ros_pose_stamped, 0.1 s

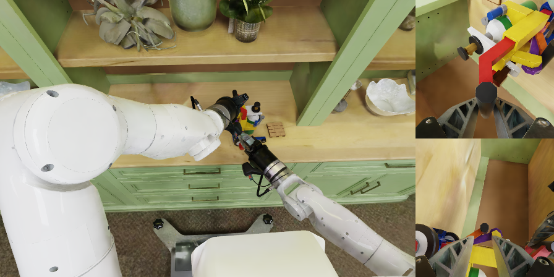R 498 -87 112, 84 54 -7, -2 16 99, 25. L 572 -65 212, 74 -47 -49, -3 70 -71, 15. Camera 85 53 809, 50 -2 -87, -5 -100 0
right_pose: {position: {x: 0.4978, y: -0.0868, z: 0.1117}, orientation: {x: 0.303, y: 0.666, z: 0.572, w: 0.371}}
right_gripper: {position: 0.0252}
left_pose: {position: {x: 0.5720, y: -0.0647, z: 0.2117}, orientation: {x: -0.170, y: 0.847, z: -0.348, w: 0.364}}
left_gripper: {position: 0.0148}

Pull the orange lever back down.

right_pose: {position: {x: 0.4984, y: -0.0971, z: 0.1105}, orientation: {x: 0.312, y: 0.662, z: 0.567, w: 0.378}}
right_gripper: {position: 0.0257}
left_pose: {position: {x: 0.5726, y: -0.0776, z: 0.2107}, orientation: {x: -0.159, y: 0.849, z: -0.352, w: 0.360}}
left_gripper: {position: 0.0000}
